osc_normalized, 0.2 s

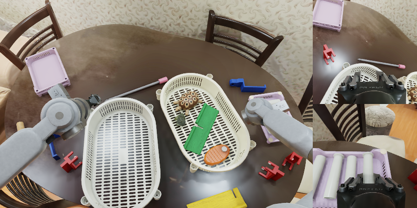R 359 -711 30, -9 -65 -76, -99 14 0, 26. L 608 45 248, 61 -24 -76, 12 -92 38, 39. Camera 66 -25 1026, 50 -16 -85, -30 -95 0

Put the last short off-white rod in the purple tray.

[0.001, 0.002, -0.027, 0.000, 0.000, 0.000, 1.00, 0.000, 0.000, 0.000, 0.000, 0.000, 0.000, 0.22]
